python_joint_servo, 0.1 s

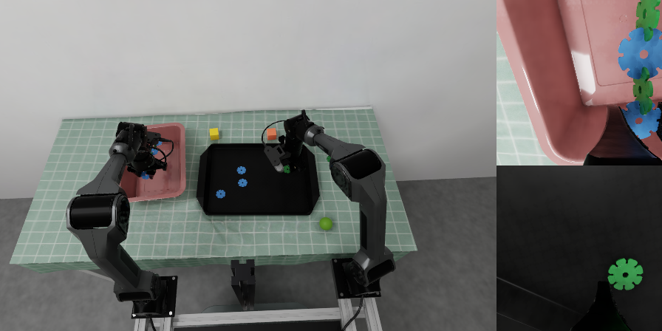R joints 19 123 -87 0 59 -93, 387 -155 46, 1 0 -100, 92 38 0, 47. L joints -1 102 -76 12 65 3, 349 326 118, 2 17 -98, -16 -97 -17, 31. Camera -111 20 932, 49 -3 -87, -8 -100 -1
right.servo_j([0.325, 2.154, -1.513, 0.005, 1.033, -1.623])
right.gripper.move(0.047)
left.servo_j([-0.012, 1.787, -1.327, 0.205, 1.126, 0.047])
left.gripper.move(0.031)

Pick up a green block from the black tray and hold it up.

right.servo_j([0.325, 2.174, -1.484, 0.005, 0.985, -1.613])
right.gripper.move(0.048)
left.servo_j([-0.011, 1.762, -1.185, 0.224, 0.937, 0.002])
left.gripper.move(0.020)
